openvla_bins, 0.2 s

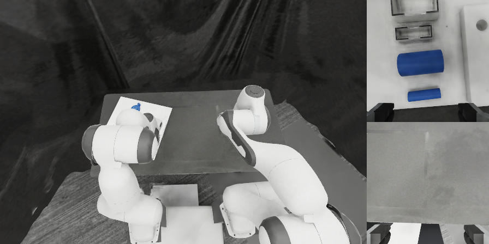R 257 16 986, 0 46 89, 100 -5 3, 78. L -175 113 1227, 1 47 88, 34 -83 44, 67. Camera 1197, -1 -47 -88

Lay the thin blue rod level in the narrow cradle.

128 128 128 128 128 128 255 129 130 132 129 124 123 223
